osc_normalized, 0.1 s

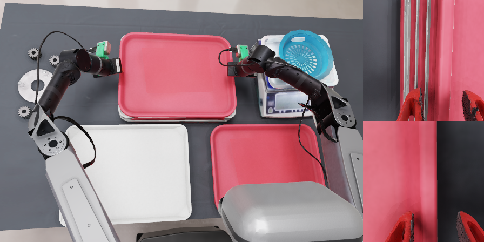R 619 -149 100, 27 -1 -96, -4 -100 0, 24. L 634 293 100, 29 -45 -85, -3 -89 46, 24. Camera 183 206 1010, 27 -14 -95, -7 -99 13

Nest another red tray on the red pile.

[0.000, 0.000, 0.000, 0.000, 0.000, 0.000, 0.48, 0.000, 0.000, 0.000, 0.000, 0.000, 0.000, 0.50]
